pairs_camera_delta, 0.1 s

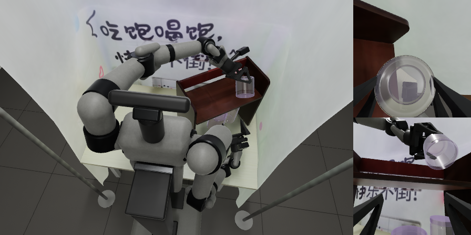R 267 30 1027, -20 -97 -14, 97 -21 9, 89. L 305 -169 960, 79 50 34, 20 31 -93, 73. Camera 1112, 0 -54 -84

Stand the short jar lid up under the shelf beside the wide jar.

R: position x=+0 y=-11 z=-19 rotation rx=+5.4 ry=-1.2 rz=+1.2 grip=+1 | L: position x=-6 y=+3 z=-19 rotation rx=-9.5 ry=+4.0 rz=-1.4 grip=-13
